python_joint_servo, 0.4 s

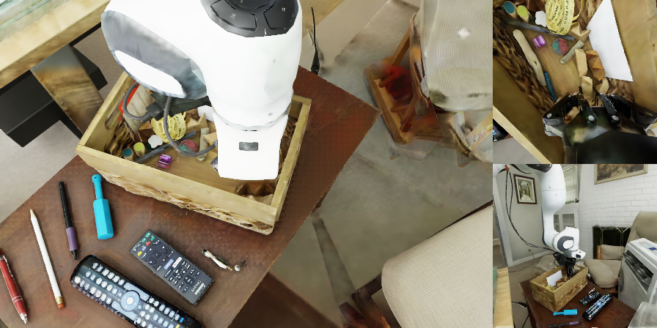R joints -5 46 12 -127 -13 169 22, 466 112 44, -9 11 -99, 8 99 10, 23. Camera 641 -85 545, -31 33 -89, 74 68 -1
arm.servo_j([-0.083, 0.809, 0.207, -2.225, -0.231, 2.956, 0.379])
arm.gripper.move(0.023)

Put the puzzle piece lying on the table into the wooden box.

arm.servo_j([-0.057, 0.839, 0.192, -2.208, -0.226, 2.986, 0.394])
arm.gripper.move(0.000)
